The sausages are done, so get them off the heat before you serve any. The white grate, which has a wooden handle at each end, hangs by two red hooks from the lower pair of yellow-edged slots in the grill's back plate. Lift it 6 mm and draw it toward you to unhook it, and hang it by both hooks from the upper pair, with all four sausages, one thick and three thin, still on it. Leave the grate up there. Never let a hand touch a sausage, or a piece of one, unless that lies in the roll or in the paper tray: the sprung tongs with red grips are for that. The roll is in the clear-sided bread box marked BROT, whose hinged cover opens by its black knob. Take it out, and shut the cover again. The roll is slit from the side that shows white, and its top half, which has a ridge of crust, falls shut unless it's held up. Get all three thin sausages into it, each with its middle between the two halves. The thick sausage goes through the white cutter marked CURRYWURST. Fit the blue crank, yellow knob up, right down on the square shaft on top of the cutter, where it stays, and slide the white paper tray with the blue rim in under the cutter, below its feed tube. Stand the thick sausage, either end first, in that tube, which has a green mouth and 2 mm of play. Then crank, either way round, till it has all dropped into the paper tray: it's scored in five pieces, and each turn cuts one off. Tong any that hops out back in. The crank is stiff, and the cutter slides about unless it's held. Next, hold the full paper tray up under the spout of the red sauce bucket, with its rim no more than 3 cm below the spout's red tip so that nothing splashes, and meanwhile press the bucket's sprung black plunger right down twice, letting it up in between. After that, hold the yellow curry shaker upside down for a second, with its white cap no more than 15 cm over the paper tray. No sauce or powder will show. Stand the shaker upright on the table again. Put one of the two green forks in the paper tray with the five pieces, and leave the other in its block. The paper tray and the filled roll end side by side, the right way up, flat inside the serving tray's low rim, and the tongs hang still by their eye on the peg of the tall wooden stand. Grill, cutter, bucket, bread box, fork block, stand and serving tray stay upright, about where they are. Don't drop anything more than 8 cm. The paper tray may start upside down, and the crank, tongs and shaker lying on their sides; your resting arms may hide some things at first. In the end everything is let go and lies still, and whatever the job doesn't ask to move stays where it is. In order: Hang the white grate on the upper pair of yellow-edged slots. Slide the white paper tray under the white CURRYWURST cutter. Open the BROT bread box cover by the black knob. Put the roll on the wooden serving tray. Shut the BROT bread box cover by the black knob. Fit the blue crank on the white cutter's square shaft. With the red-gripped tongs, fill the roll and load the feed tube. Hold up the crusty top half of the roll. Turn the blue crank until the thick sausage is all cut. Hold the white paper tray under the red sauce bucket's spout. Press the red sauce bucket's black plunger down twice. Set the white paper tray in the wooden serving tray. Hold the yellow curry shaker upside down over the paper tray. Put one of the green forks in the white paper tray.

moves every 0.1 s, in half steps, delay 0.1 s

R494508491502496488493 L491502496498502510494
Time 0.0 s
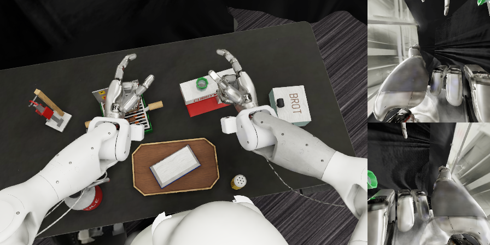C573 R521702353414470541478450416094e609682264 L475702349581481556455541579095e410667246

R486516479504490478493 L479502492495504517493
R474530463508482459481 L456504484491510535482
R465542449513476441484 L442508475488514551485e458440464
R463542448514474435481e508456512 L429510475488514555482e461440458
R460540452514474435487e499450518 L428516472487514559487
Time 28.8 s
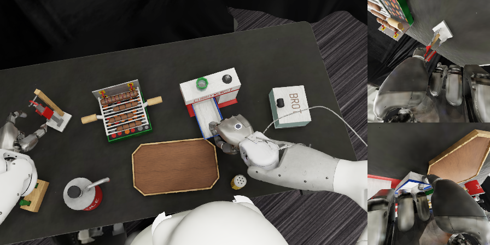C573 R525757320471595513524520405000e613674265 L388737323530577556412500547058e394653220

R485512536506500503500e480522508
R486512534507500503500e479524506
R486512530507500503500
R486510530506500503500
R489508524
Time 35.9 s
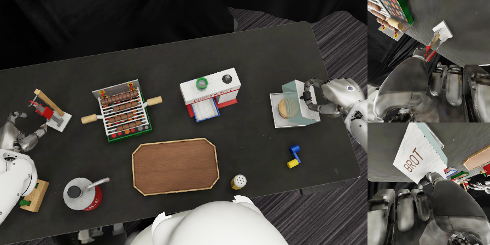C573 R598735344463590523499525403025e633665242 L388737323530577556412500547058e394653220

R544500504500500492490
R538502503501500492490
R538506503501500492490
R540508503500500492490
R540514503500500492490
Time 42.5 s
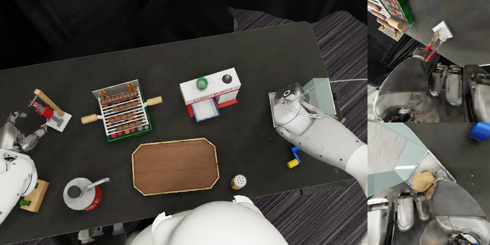C573 R591761344550587504507500400067e615672264 L388737323530577556412500547058e394653220

R500500500500500500460
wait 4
R500486500
R500470500
R479466492500490500490
R457470482500480502490
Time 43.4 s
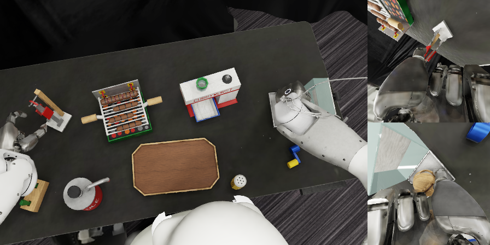C573 R590757344550587505509500400067e616670263 L388737323530577556412500547058e394653220

R425476468499464504490
R402482459501454504490
R392488455501452504490
R393490454501452504490
R391494453502452502490
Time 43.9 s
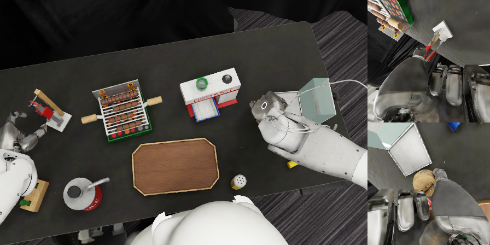C573 R566752333541588522545501411067e618667262 L388737323530577556412500547058e394653220

R390498455504452503490
R389502453506452503490
R391504451506454501490
R389506451506454501490
R387508450506454501490e438476547
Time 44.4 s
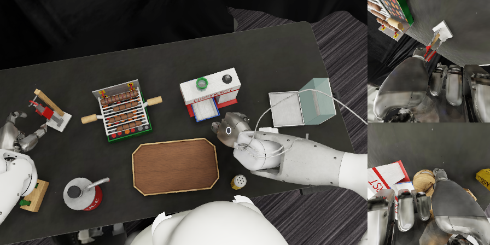C573 R537752320525587541579506439067e611666268 L388737323530577556412500547058e394653220

R390508449506456501490e423466553
R387506452506454501490
R389506451502454498490
R390504447501456496490e404476537
R388504447501456494490e388466534
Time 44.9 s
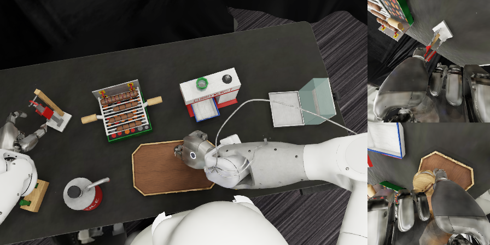C573 R507754307505586551597507478067e592662278 L388737323530577556412500547058e394653220

R387500450501456494490
R399500451497460493490
R409500454497464493490e399476506
R433510467499474496490e413478500
R451516479501482496490
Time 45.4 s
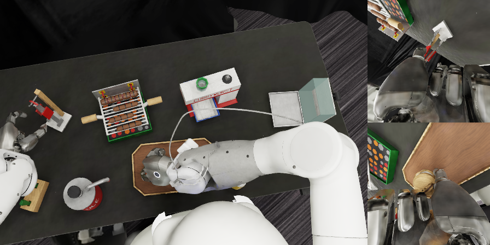C573 R481755295492587549599502514067e567656283 L388737323530577556412500547058e394653220

R476520487500490498490
R491522494
R498520500
R498516498e484502497
R500508500500500500516e486496497
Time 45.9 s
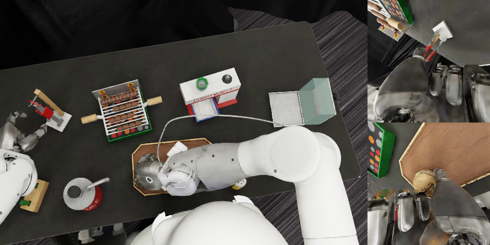C573 R476760293490587549598500520067e559658283 L388737323530577556412500547058e394653220

R498500500500500500516
R498500500500500500513
hold
hold
hold
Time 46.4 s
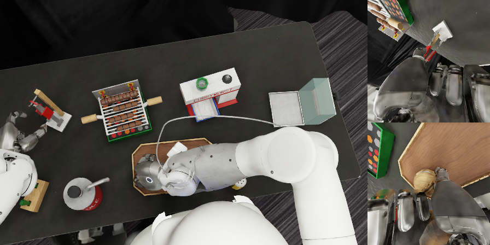C573 R476761293490587549598500520077e558657282 L388737323530577556412500547058e394653220

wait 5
R501486496500500500508
R501472492500500500508
R507454493500502500505
R510440490
R544440506500506502496
R577444523499512504500
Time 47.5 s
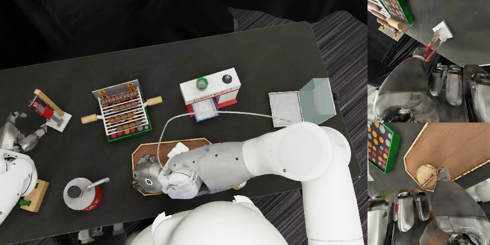C573 R479750290490587548598501519085e563649282 L388737323530577556412500547058e394653220

R597446534497516506493
R607450538495516507495e590434478
R608452541497516507493e583432469
R608450541497518506495
R611448539497518506492
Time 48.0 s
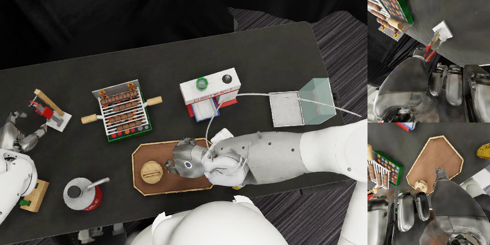C573 R506736299492588547600506505073e586634277 L388737323530577556412500547058e394653220

R609450537497516507494
R608452541497518507494
R610454541495520507500e571468436
R610458541492522511495e563474436
R608460543490524510500
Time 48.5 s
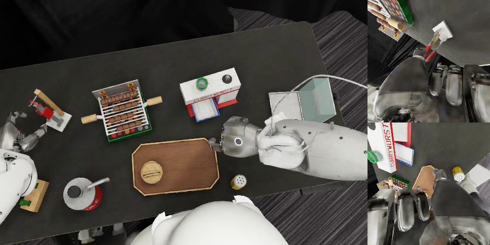C573 R536724309494590543598512487061e610625262 L388737323530577556412500547058e394653220

R610468545488526512500
R611472547487530514500
R611476549485534515500
R609480549483534517500
R611488549482536519500
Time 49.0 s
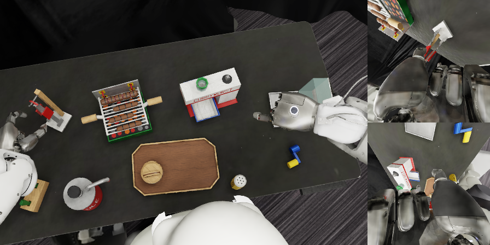C573 R567716322494594532588520457058e623627248 L388737323530577556412500547058e394653220

R611494549482540519500
R613506548482544519500
R614516546484546519500
R611534539488550520500
R606548534490554521500
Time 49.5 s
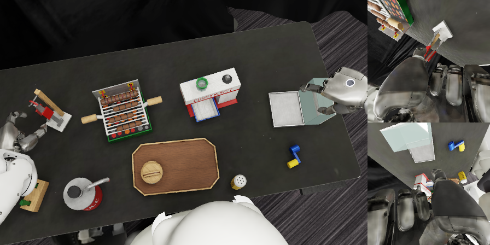C573 R597717336486597522558526423058e629636246 L388737323530577556412500547058e394653220

R600560531492556519500
R591566527495556515500
R574558520495546513500
R558546515496536511500
R539530509499524506500
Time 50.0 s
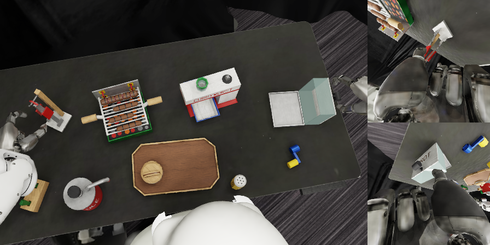C573 R621731344482595524511526404058e630647248 L388737323530577556412500547058e394653220

R522518504499514504500
R509508504500506502500
R504504501
hold
hold
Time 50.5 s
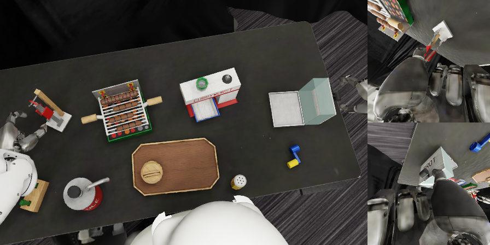C573 R626735345482595525501526403058e629650249 L388737323530577556412500547058e394653220

hold
R495512503
R493524507
R493530507
R493530507
R493526507
